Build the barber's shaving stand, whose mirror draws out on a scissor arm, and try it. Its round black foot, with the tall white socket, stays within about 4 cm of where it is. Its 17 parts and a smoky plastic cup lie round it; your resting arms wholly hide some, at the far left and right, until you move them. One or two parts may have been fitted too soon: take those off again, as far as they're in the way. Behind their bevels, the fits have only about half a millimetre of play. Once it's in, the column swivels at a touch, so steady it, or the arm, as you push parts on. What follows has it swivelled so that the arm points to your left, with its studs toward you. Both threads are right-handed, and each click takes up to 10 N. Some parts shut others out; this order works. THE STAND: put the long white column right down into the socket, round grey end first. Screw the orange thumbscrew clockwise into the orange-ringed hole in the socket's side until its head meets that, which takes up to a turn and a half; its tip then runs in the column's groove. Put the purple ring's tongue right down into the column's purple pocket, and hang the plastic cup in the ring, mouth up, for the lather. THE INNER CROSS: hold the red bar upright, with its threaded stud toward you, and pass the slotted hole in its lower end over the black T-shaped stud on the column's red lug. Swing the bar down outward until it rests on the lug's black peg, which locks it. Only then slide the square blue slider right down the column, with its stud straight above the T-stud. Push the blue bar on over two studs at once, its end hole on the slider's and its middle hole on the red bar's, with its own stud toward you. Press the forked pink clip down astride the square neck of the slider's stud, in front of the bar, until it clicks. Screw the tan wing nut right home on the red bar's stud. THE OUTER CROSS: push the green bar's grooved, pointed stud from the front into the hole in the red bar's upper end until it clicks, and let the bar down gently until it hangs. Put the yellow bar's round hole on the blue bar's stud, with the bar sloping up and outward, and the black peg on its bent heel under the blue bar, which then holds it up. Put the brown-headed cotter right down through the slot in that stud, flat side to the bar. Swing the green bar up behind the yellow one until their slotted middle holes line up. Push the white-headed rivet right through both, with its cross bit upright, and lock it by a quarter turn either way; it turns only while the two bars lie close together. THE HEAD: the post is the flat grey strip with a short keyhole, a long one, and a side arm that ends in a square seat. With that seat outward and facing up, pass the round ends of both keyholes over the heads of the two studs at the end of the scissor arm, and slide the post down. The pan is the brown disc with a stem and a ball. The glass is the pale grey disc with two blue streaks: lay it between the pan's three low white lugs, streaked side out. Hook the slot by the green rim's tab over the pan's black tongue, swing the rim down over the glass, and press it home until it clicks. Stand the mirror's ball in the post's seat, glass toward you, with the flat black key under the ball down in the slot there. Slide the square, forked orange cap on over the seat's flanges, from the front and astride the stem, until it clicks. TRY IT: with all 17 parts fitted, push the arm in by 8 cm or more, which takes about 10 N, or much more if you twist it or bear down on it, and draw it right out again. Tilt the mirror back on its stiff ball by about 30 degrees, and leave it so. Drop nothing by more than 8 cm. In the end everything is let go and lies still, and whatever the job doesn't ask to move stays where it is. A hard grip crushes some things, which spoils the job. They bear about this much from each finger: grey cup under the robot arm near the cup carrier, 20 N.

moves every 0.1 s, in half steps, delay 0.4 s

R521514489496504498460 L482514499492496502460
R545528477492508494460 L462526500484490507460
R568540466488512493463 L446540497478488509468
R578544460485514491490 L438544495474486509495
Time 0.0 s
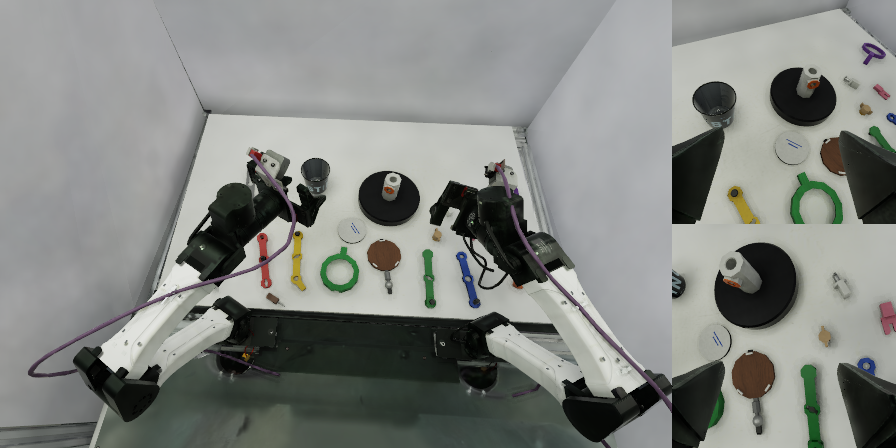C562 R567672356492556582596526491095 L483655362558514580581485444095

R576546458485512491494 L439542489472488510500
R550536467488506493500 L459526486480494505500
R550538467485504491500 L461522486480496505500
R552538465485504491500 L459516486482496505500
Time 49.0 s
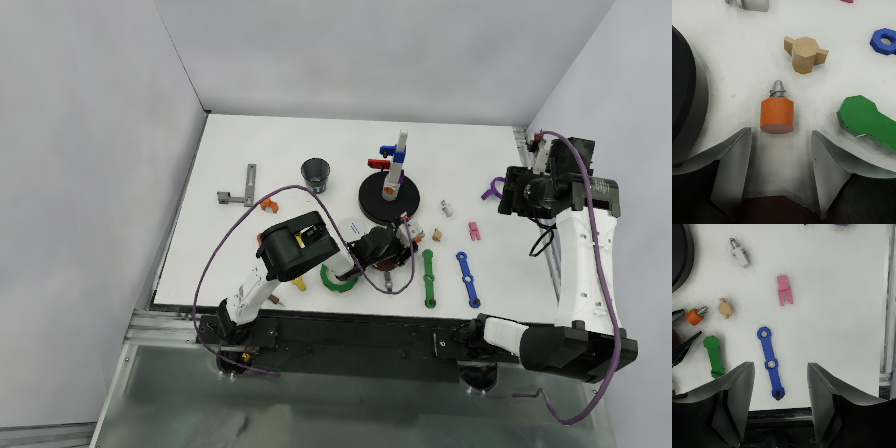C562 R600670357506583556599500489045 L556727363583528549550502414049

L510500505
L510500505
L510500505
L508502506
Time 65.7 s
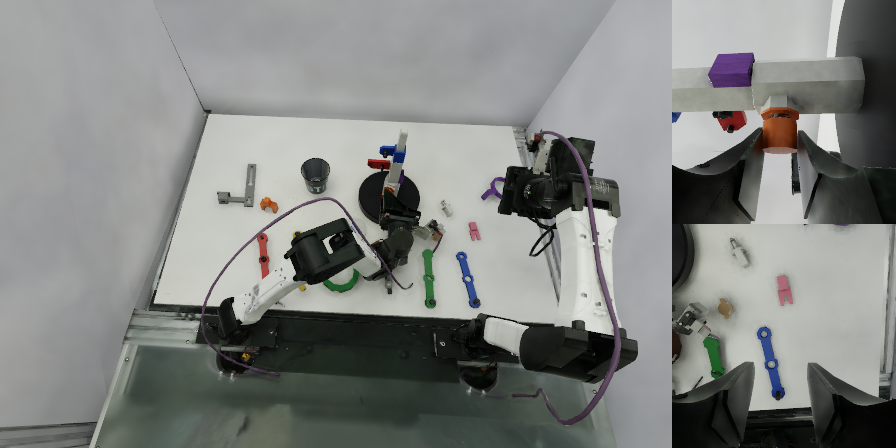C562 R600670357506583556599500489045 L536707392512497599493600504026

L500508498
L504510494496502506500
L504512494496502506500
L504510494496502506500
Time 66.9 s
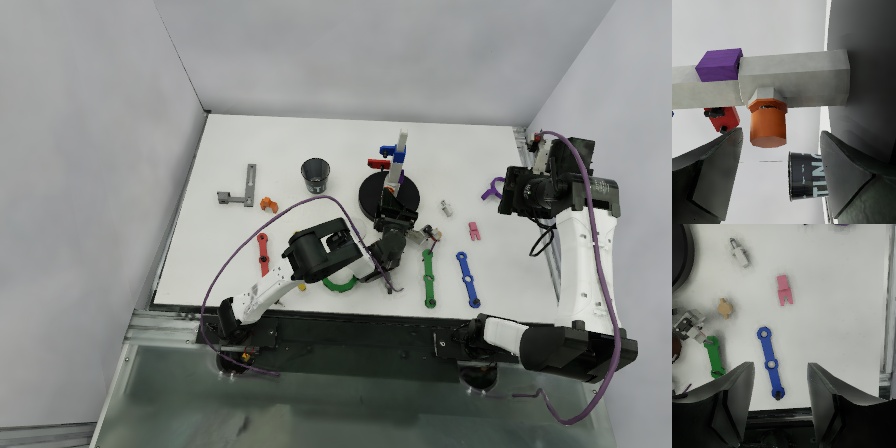C562 R600670357507583556599500489045 L534710391521499598490599503063

L512474505453510366500
L514474501444508349500
L512478501439506341500
L508482504435504339500
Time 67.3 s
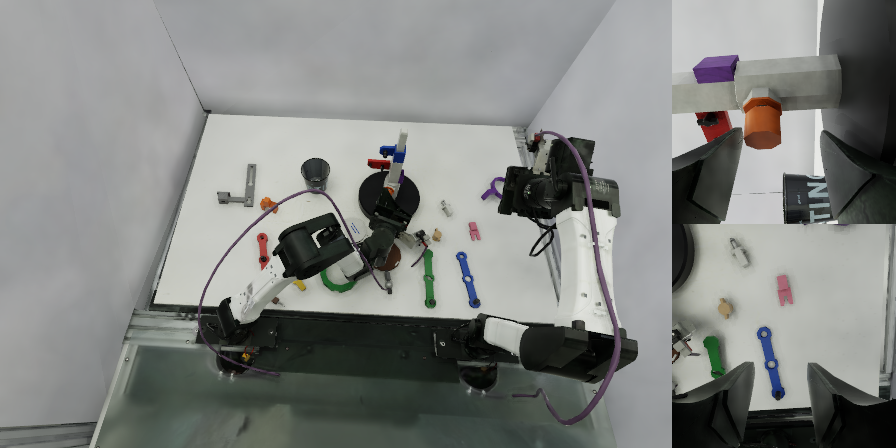C562 R600670357507583556599500489045 L534711391535502593492600501063

L508484504433504337500
L510484501433504335500
L512482499435504335500
L516478497435504333500
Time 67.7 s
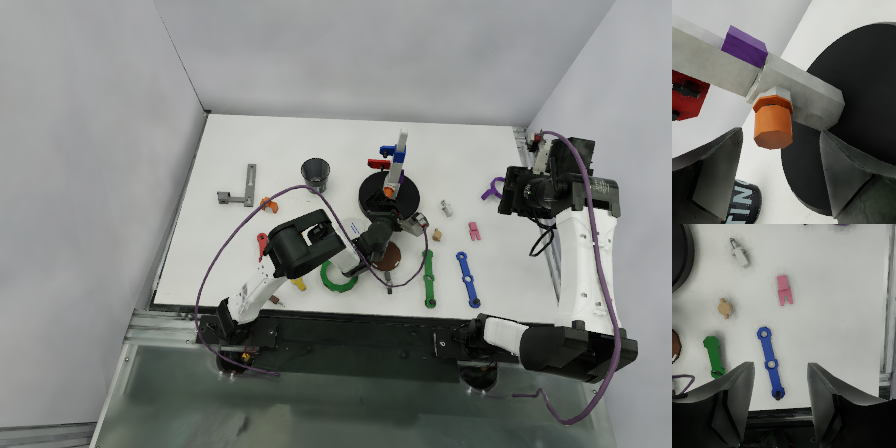C562 R600670357507583556599500489045 L535709391539501592556579476063

L516472497435504333500
L516462499437502331500
L518452501438502329500
L518448501440500327500
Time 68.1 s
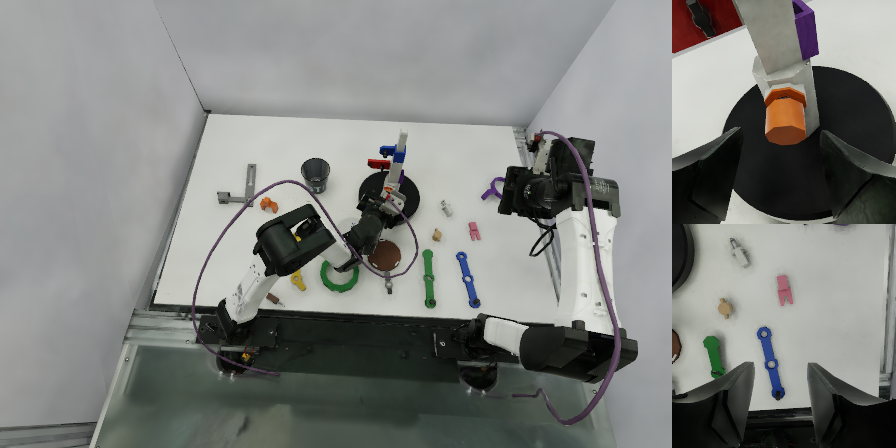C562 R600670357507583556599500489045 L534710392538503592590523462063

L516450499440500327500
L512462499439502331500
L508482500453504376500
L502494500469504420500
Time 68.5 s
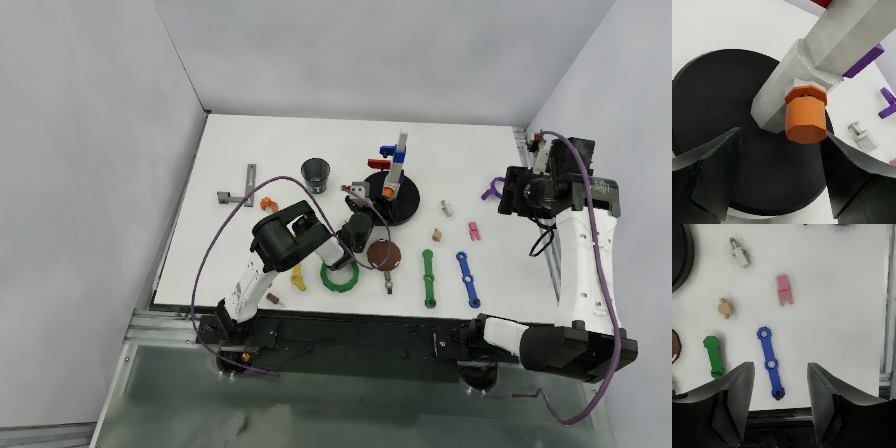C562 R600670357507583556599500489045 L534712392538505592575440472063

L500494500486502457500
L500490502495502474500
L500494502497502484500
L500498502499502490500
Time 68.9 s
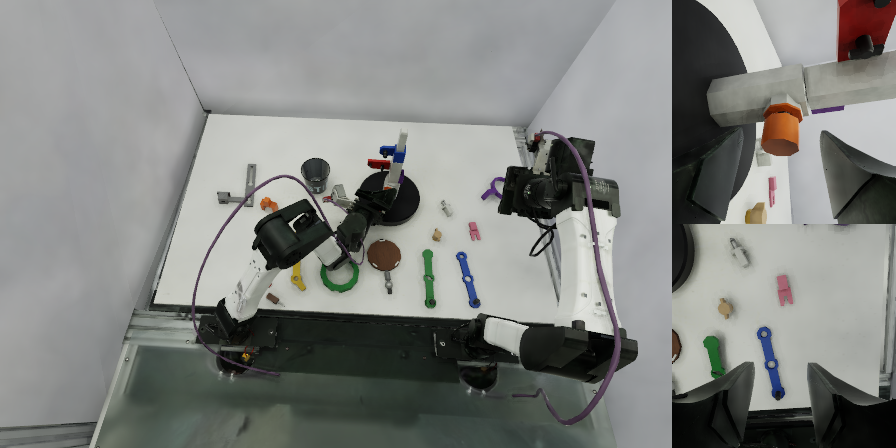C562 R600670357507583556599500489045 L535707392540502592519402494063

hold
L498504502
hold
hold
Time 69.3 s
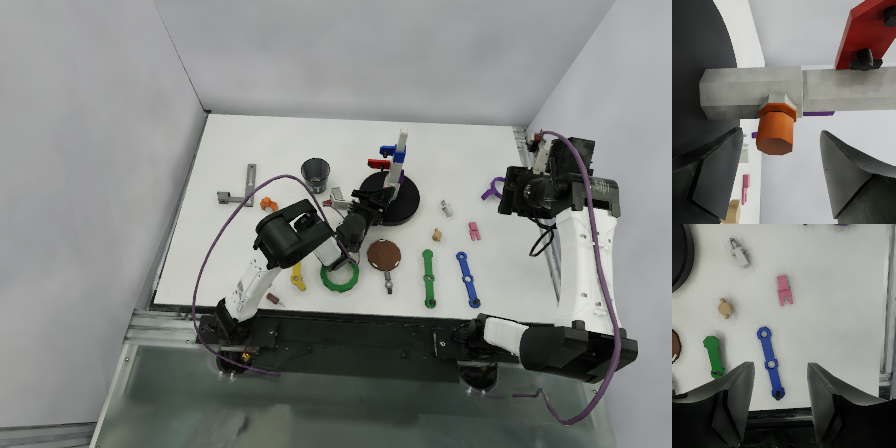C562 R600670357507583556599500489045 L535706392540501592505400499063

hold
hold
hold
hold
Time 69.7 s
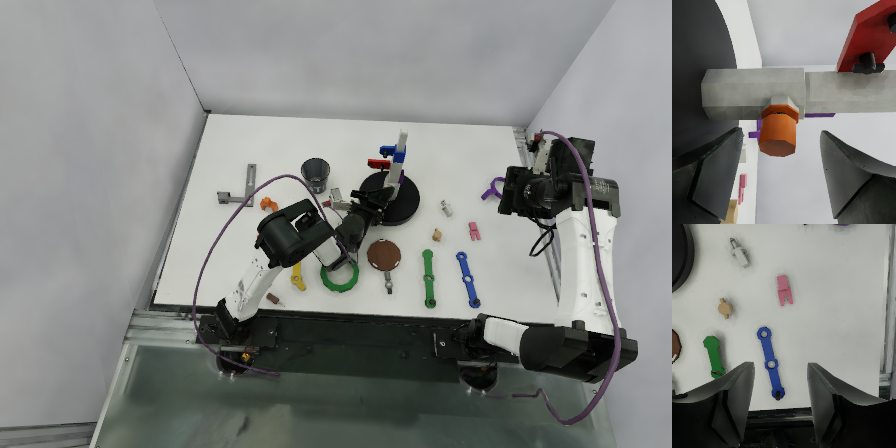C562 R600670357507583556599500489045 L535706392541500591503400499063

L500500500500498502460
L500500500500498502460
L500502500500498502460
L500502500500498502474
L500500500500498502475
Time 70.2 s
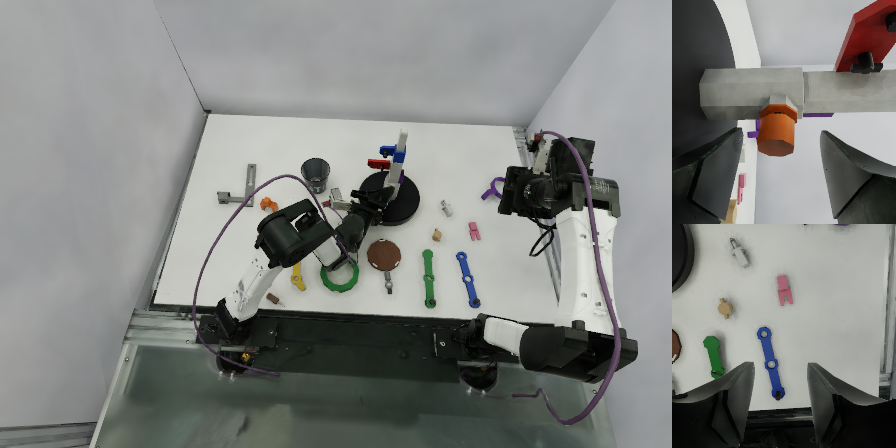C562 R600670357507583556599500489045 L535706392541500591503400499058

L500500500500498502476
L502500500500500502476
L502500500
hold
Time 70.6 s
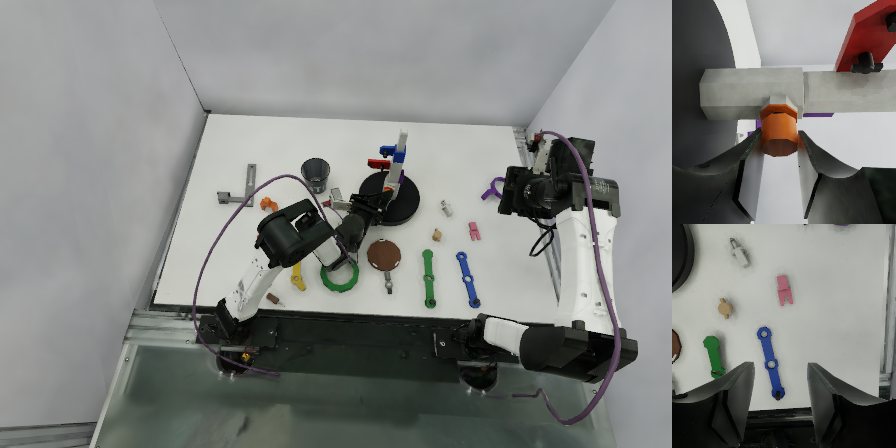C562 R600670357507583556599500489045 L535706392541500591503400499026

hold
hold
L500500502505500516490
L500498502512500529490
L500500502528498565490
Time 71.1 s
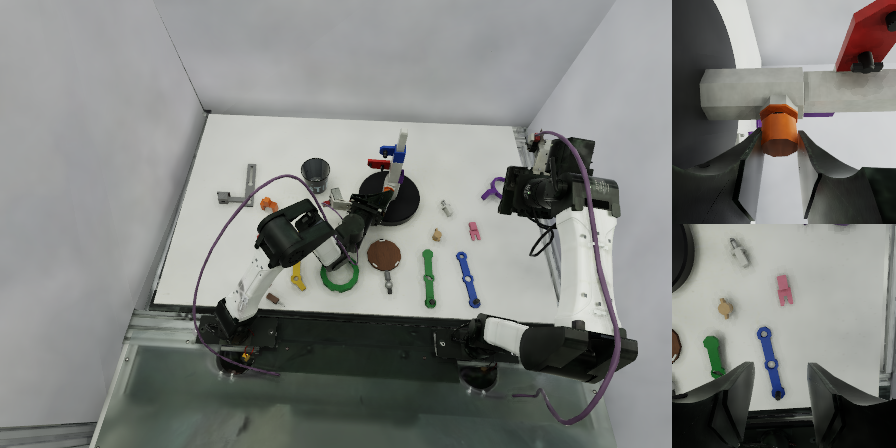C562 R600670357507583556599500489045 L535706392541500591503400499026

L500500502539498592490
L500500504546498616490
L496500506551496627490
L494500508553494633490
L494500508556494635490
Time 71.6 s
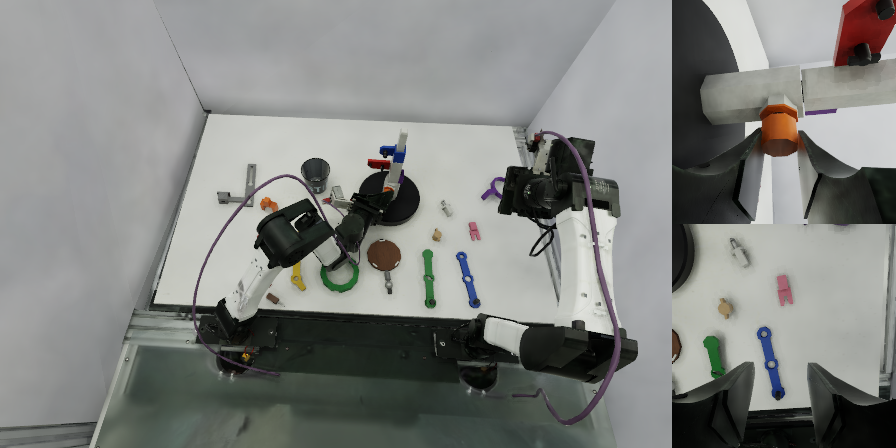C562 R600670357507583556599500489045 L535706392541499591517402491026

L494500508558494635490
L492500508558494635490
L492498508551494623490
L492498508546494612490
